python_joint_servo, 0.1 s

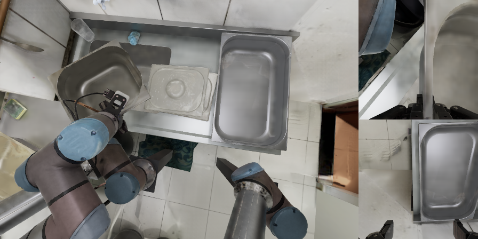R joints 45 -126 111 -94 -70 -40, 378 -346 418, 47 3 -88, 0 100 3, 88. L joints 46 -144 139 -84 -66 6, 270 364 213, 27 30 -91, 71 58 40, 12. Camera 232 66 752, 10 10 -99, 16 -98 -9
right.servo_j([0.789, -2.191, 1.933, -1.645, -1.216, -0.703])
right.gripper.move(0.088)
left.servo_j([0.796, -2.512, 2.426, -1.458, -1.150, 0.102])
left.gripper.move(0.012)

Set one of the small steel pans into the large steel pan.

left.servo_j([0.634, -2.239, 2.370, -1.694, -1.158, 0.116])
left.gripper.move(0.000)
